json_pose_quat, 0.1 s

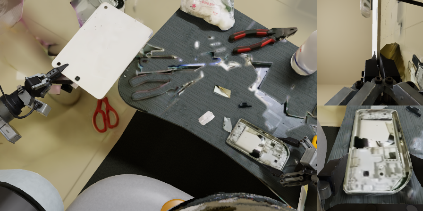R 366 -131 14, 7 83 -56, 100 -8 0, 78. L 322 472 -9, 92 -39 0, 0 0 -100, 3. Camera 104 57 940, 24 13 -96, 47 -88 0
{"right": {"position": [0.366, -0.131, 0.014], "rotation": [0.318, -0.650, -0.598, -0.345], "gripper": 0.078}, "left": {"position": [0.322, 0.472, -0.009], "rotation": [0.392, -0.390, 0.589, -0.590], "gripper": 0.003}}

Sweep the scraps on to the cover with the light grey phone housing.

{"right": {"position": [0.368, -0.086, 0.016], "rotation": [0.313, -0.649, -0.604, -0.341], "gripper": 0.037}, "left": {"position": [0.323, 0.471, -0.007], "rotation": [0.392, -0.389, 0.588, -0.590], "gripper": 0.000}}
